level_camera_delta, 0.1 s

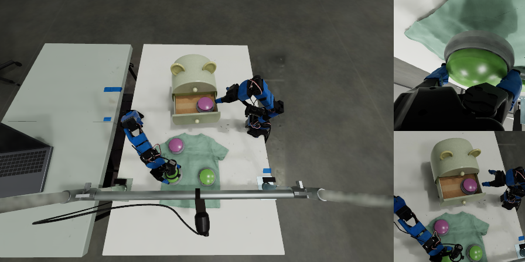R 102 455 305, -65 75 12, -49 -30 -82, 76. L -112 598 -10, 39 72 -57, 66 22 72, 71. Camera 671, 1 94 33, 100 -1 0

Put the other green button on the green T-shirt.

R500500500500500500501 L504509492500500500474
